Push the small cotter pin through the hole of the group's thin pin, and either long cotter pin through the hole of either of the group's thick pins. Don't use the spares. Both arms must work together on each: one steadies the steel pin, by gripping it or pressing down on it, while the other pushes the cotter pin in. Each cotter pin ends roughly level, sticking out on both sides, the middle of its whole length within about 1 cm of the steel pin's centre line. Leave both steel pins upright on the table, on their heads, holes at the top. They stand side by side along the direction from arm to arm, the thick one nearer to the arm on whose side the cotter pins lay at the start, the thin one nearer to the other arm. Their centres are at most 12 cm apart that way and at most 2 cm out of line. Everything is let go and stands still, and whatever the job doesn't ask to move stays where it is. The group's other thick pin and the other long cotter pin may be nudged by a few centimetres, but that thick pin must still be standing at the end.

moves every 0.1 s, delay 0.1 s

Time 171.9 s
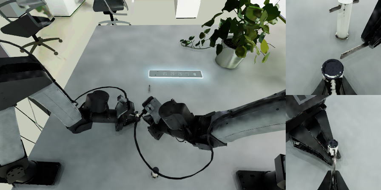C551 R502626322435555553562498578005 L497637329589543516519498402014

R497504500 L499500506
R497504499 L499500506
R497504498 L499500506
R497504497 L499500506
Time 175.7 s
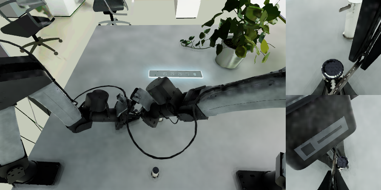C551 R497626327436571530541499591005 L496637331588543520522500403014

R528502485499502500496
R522497489
R519496495502508505496
R519498498504513508496
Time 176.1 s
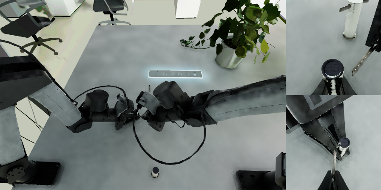C551 R501626324435570530541499591005 L496637331588543520522500403014

R519501498503512505496
R521504499502514503496
R518501500504514505496
R518500499504515506496
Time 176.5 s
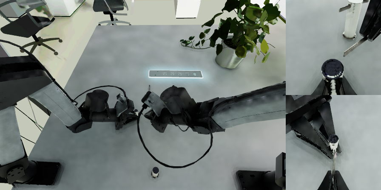C551 R504626325433561541551498586005 L496637331588543520522500403014

R517502498503514505496
R516502497503514504496
R511502495502511502496
R509504494500508500496
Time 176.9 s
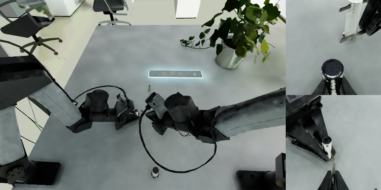C551 R505625325433555551559498580005 L496637331588543520522500403014

R509505495499506499496
R510506496499505499496
R509506496499504499496
R509506496499503499496
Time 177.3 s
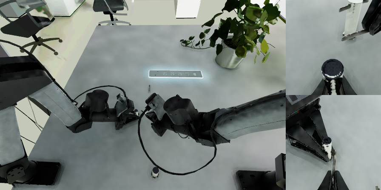C551 R505625325434554553561497579005 L496637331588543520522500403014

R509506496499503499496
R510507495499503499496
R508506496499503499496
R505502498
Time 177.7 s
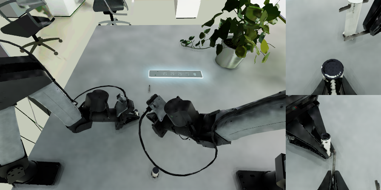C551 R507627324436555553563497578005 L496637331588543520522500403014

R502498500
R502498500
R501498499
R500497499
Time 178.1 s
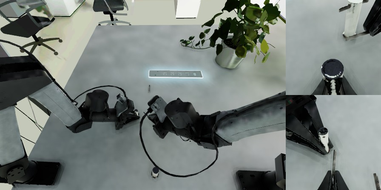C551 R508627324437556554564497577005 L496637331588543520522500403014

R499496500
R499497500
hold
hold
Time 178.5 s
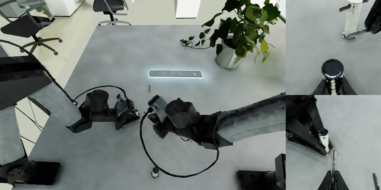C551 R507626324437555554564498577005 L496637331588543520522500403014

hold
R496500501
R492501501
R489501502500499500496
R487501503
R485502505
R486504503
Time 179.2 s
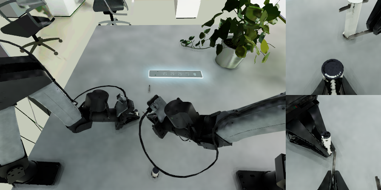C551 R506626324436554554563498577005 L496637331588543520522500403014

R487505501
R490505502
R491504503
R493504504
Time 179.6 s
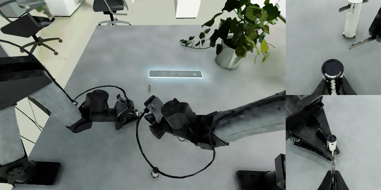C551 R504626323435554554563498578005 L496637331588543520522500403014

R493504504
R493504504
R494504504
R496503502
R498502501
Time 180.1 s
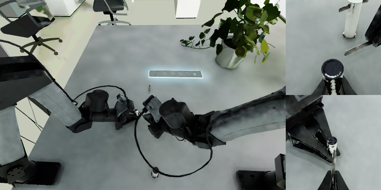C551 R503627324436555554563498577005 L496637331588543520522500403014

R498501501
hold
hold
hold
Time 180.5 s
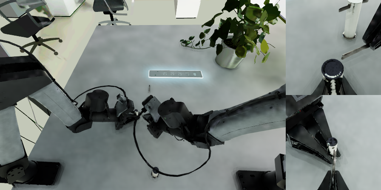C551 R502627324436555554563498577005 L496637331588543520522500403014

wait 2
R499500500
R498500500
R498500500
R498500501
R497500501
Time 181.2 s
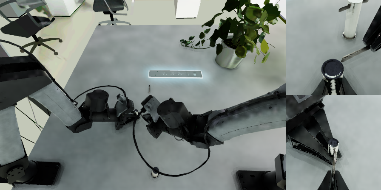C551 R502627324436555554563498577005 L496637331588543520522500403014

R496500500
R496500499
R496499498
R495498497
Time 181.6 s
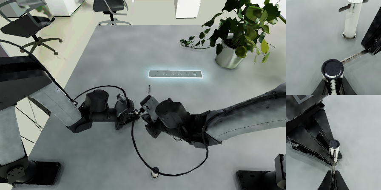C551 R501627325437555555564497577005 L496637331588543520522500403014

R494499496
R493499494
R494498496498497500496
R495498497497494499496
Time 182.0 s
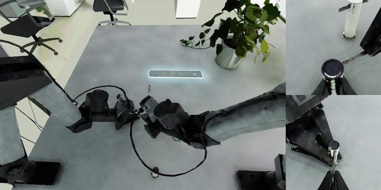C551 R501627325439556556565496576005 L496637331588543520522500403014

R497497499495490498496
R498496500493486496496
R497496498494486497496
R497497500494484496496
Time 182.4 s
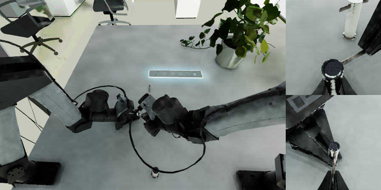C551 R501627326438561549561497579005 L496637331588543520523500403014

R498497501494483495496
R498497501495484496496
R500500500500500500496
R500500500500500500496 L501500498
